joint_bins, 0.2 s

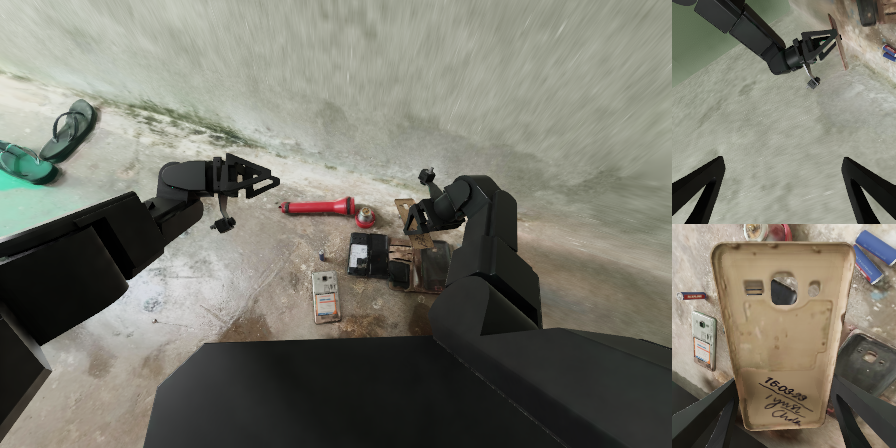R joints -29 -7 -41 -51 10 49 81, 560 -183 136, 0 41 -91, 30 -87 -39, 68. L joints 43 -21 -73 24 -23 69 83, 593 143 303, -1 -100 -1, 49 1 -87, 92. Torso joints 323. Base. Camera 222 22 766, 49 -1 -87, -3 -100 -1

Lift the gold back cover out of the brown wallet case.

123 128 119 133 95 138 146 157 130 132 129 124 127 128 125 235 128 128 128 128
